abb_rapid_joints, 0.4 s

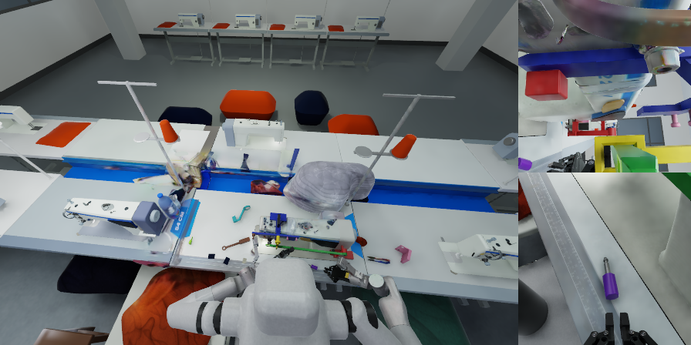R joints -57 43 28 -115 18 1 57, 221 -288 54, 39 67 -63, 85 -52 -2, 7. L joints -4 41 58 -123 -113 -6 -1, 291 -90 182, 51 -86 -2, 0 -2 100, 10. Camera -42 72 1210, 64 0 -77, -1 -100 -1
T_ROB_R: MoveAbsJ [-56.5,43.3,28.3,-114.5,18.2,1.4,56.6], vmax, fine, tool0;
T_ROB_R: g_MoveTo 7.3;
T_ROB_L: MoveAbsJ [-4.1,41.3,58.4,-123.1,-113.2,-5.6,-1.1], vmax, fine, tool0;
T_ROB_L: g_MoveTo 9.8;

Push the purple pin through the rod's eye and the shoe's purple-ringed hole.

T_ROB_R: MoveAbsJ [-51.4,47.5,24.7,-112.6,16.9,-0.1,59.5], vmax, fine, tool0;
T_ROB_R: g_MoveTo 6.9;
T_ROB_L: g_MoveTo 0.0;
